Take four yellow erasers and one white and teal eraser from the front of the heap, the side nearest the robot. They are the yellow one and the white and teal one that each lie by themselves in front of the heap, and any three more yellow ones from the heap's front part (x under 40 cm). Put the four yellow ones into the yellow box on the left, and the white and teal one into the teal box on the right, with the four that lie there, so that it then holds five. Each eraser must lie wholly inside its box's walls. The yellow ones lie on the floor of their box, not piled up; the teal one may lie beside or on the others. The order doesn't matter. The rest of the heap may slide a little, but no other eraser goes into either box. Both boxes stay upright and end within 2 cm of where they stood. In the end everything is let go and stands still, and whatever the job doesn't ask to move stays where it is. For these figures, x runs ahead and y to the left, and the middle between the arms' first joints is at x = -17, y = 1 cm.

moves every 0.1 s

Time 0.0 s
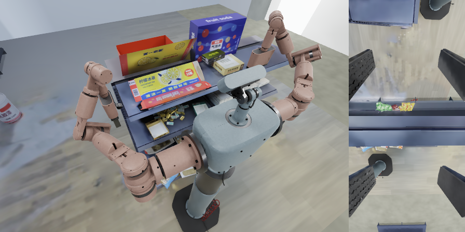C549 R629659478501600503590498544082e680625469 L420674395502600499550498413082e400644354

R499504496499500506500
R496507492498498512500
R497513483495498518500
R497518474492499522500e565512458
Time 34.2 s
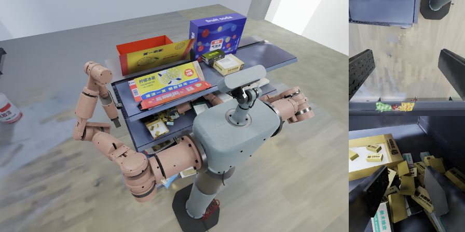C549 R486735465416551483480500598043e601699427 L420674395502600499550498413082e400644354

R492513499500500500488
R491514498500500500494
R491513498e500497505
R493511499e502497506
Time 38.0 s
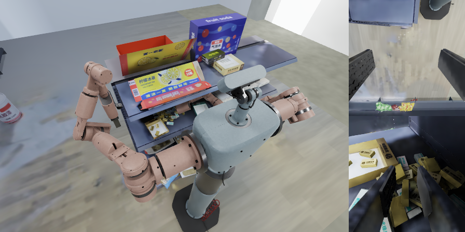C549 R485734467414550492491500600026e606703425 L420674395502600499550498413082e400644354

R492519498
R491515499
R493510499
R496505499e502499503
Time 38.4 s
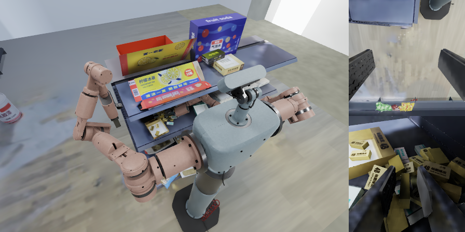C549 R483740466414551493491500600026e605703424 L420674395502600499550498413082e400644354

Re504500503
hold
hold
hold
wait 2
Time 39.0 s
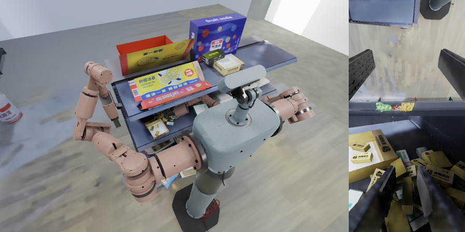C549 R482739465414551492491500600026e605703425 L420674395502600499550498413082e400644354

R501500500500500500488
R501501500500500500488
R501501500500500500486
R500501500500500500490
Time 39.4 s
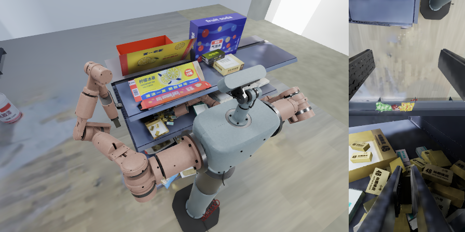C549 R482740465414551493491500600009e605703425 L420674395502600499550498413082e400644354

hold
hold
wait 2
R502494500
R503489500
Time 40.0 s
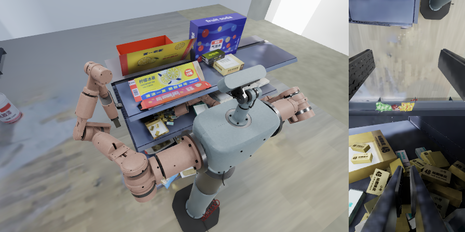C549 R482738466414550493492500600007e606703425 L420674395502600499550498413082e400644354

R507479501500500503500
R511470501500500506500
R508482501500500504500e513505502
R503497501e507502503
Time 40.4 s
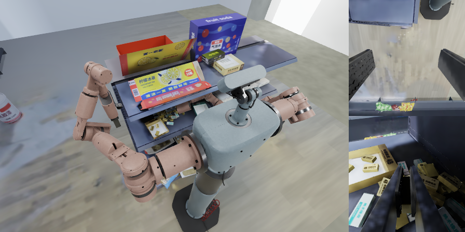C549 R485730466411546493491500600007e609705425 L420674395502600499550498413082e400644354

hold
hold
hold
R495499480500497499500
R490498460500494499500
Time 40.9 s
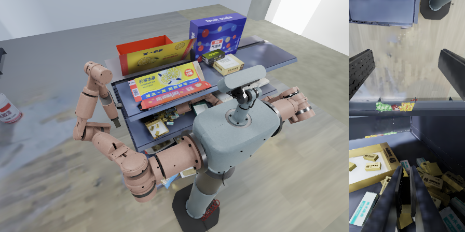C549 R484730462412547491489499599007e610705424 L420674395502600499550498413082e400644354

R488499451500493499500
R488500450500493498500
R487500450500492498500
R487500451500492499500
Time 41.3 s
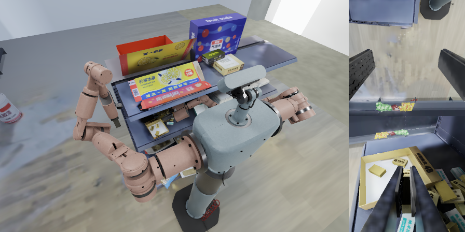C549 R479731442415549482479500598007e607706419 L420674395502600499550498413082e400644354

R488505454500493499500e496500494
R488510455501493498500e497499496
R491520473501496499500
R493527489
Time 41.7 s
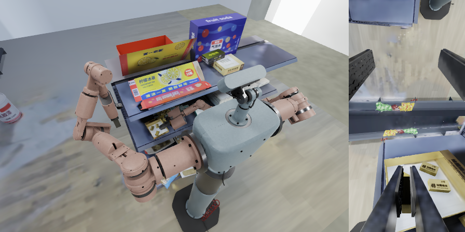C549 R475736427417550475471499596007e606706416 L420674395502600499550498413082e400644354

R497522497
R499513498e502499505
R500505500e503499507
hold
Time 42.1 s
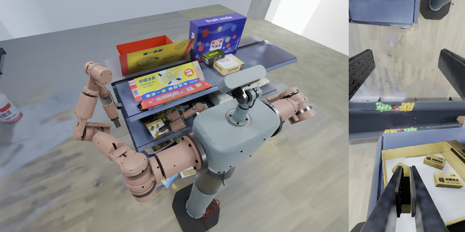C549 R474741426417550475471500596007e606706416 L420674395502600499550498413082e400644354

R500500501500500500514
R500500500500500500514
R500500500500500500506
hold
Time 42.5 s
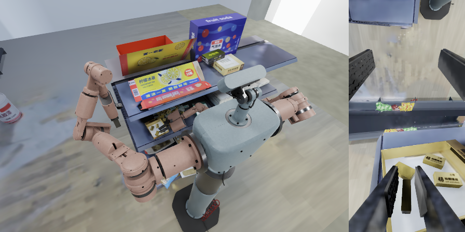C549 R474741426417550475471500596020e606706416 L420674395502600499550498413082e400644354

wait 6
R503500504500500500507
R506499507500500500507
R504499509
R501498510
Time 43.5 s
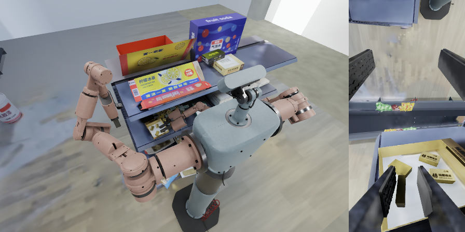C549 R476741429417550475471500596027e607706418 L420674395502600499550498413082e400644354

R499497511e499494514
R497498511e499493515
R497499511
R497498511
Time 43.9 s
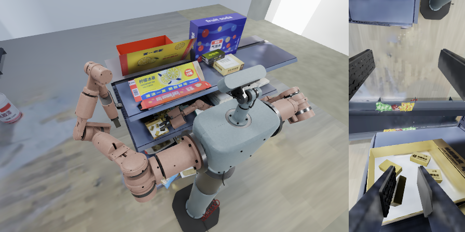C549 R475740433417550475471500596027e606704422 L420674395502600499550498413082e400644354

R498498507
R499498502
hold
hold
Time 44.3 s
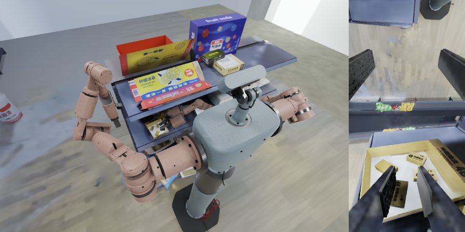C549 R475740435417550476471499596027e607704423 L420674395502600499550498413082e400644354

hold
R512485505499505504505
R523470511497510509505
R537481516499517504531
R544494519500522498530
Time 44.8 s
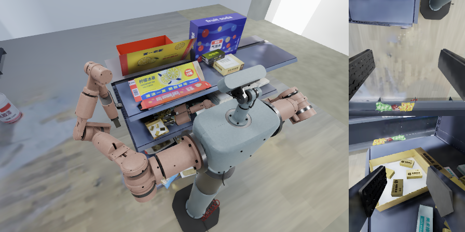C549 R485730439411544491490502600056e619711417 L420674395502600499550498413082e400644354

R545504520503522495531
R544509520502522493521
R523511511501513495507
R503512502501503498500
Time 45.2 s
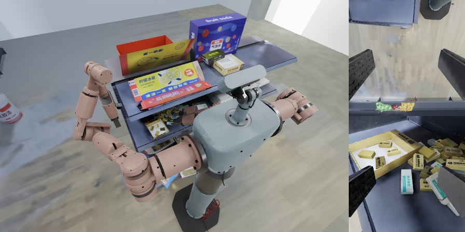C549 R498734446415551513514499599081e628717406 L420674395502600499550498413082e400644354

R497507500
R499502500
hold
hold
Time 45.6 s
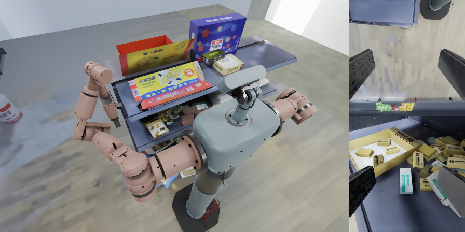C549 R497735446415551513514499599081e627716406 L420674395502600499550498413082e400644354

R497501499500497501460
R495503499500494500460
R493507500499494500478
R492511501500495500490
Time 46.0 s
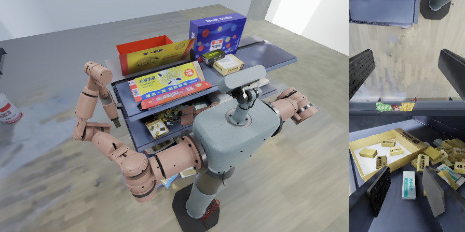C549 R494737446414550506507500600040e627715410 L420674395502600499550498413082e400644354

R491515500500498500495
R490516500
R491513500
R493509500
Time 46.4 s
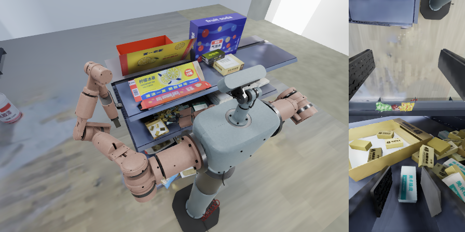C549 R492744446414551506506499600037e625715411 L420674395502600499550498413082e400644354

R497504500
hold
hold
hold
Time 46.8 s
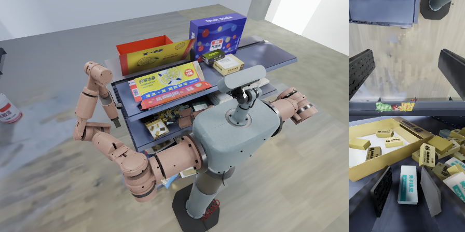C549 R491744446414551506506499600037e625715411 L420674395502600499550498413082e400644354

R498500501500500500491
R497501502500500500491
R498500501500500500482
R499500501500500500485
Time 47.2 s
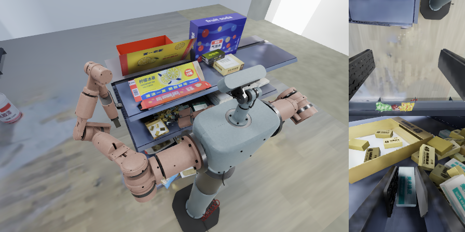C549 R490744447414551506506499600021e624715411 L420674395502600499550498413082e400644354

R500500500500500500493
R500500500500500500494
R500500500500500500494
R502492500500500500504
R504485500
R507471500
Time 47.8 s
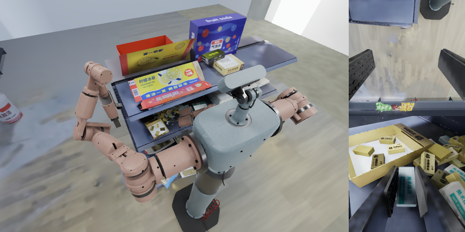C549 R491739445414550505506500600020e624714412 L420674395502600499550498413082e400644354

R510460500
R506473501
R502492501
hold
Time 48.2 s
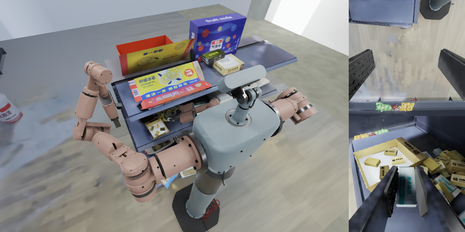C549 R493730446414550505506500600020e624714412 L420674395502600499550498413082e400644354

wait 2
R507500507500509500500
R513499514501519501500
R516500515501522501500
R516500513501523501500
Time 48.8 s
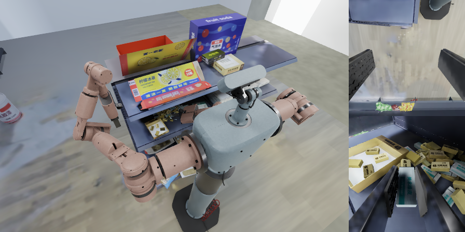C549 R498731452418550528531498595020e623717398 L420674395502600499550498413082e400644354

R516499514501523501500
R516499513500523502500e487494446
R516500514500523502500e485490450
R515499513501522501500
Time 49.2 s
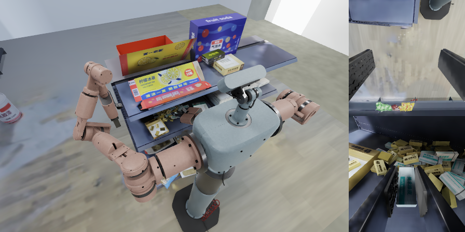C549 R505730459431547555562498579020e617714376 L420674395502600499550498413082e400644354

R516499513501522501500
R517499513500522501500e478480465
R519500513500523501500e490493495
R519497514502522499500
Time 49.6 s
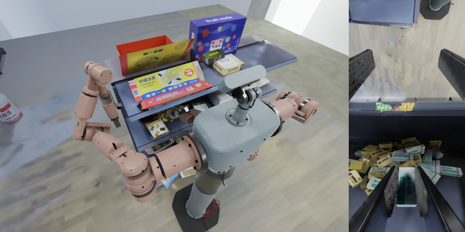C549 R514730465453546575585501553020e609708364 L420674395502600499550498413082e400644354

R521496516503521498500
R523495516503521499500e491503527
R529495517502521499500e491503531
R533495518502521499500
